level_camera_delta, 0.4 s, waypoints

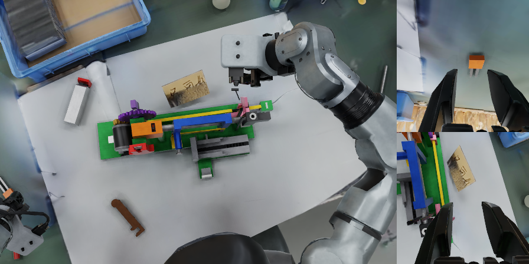R 66 631 228, -54 84 9, 2 -9 100, 31. L -398 785 -10, -28 89 35, -77 1 -64, 33. Camera 824, 0 98 18, 100 0 0

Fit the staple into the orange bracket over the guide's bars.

R500500500500500500501 L485523509501498501501
